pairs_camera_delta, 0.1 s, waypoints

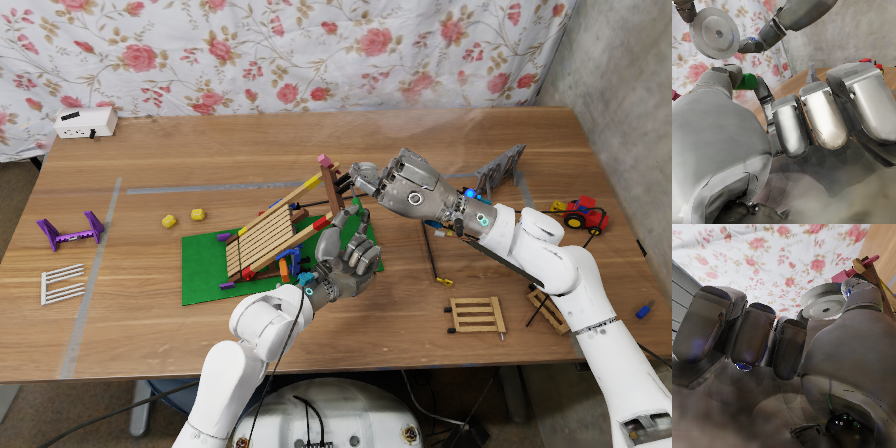R 61 -93 810, -42 -52 74, 68 36 64, 43, tips -48 -139 241, -47 -194 242, -19 -147 138, 2 -149 134, 22 -157 126. L 44 -26 823, 42 -91 0, 72 33 62, 12, tips -68 158 223, -68 179 224, -35 155 127, -17 158 124, 2 165 116. Camera 896, 0 -56 -83

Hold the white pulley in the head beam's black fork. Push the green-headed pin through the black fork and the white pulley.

R: position x=+8 y=-20 z=+23 rotation rx=-1.3 ry=+4.9 rz=-10.0 grip=-43 thumb thumb_x=+0 thumb_y=+0 thumb_z=+0 index index_x=+0 index_y=+0 index_z=+0 middle middle_x=+0 middle_y=+0 middle_z=+0 ring ring_x=+0 ring_y=+0 ring_z=+0 little little_x=+0 little_y=+0 little_z=+0 | L: position x=+1 y=-1 z=-1 rotation rx=+0.3 ry=+0.3 rz=+0.6 grip=-12 thumb thumb_x=+0 thumb_y=+0 thumb_z=+0
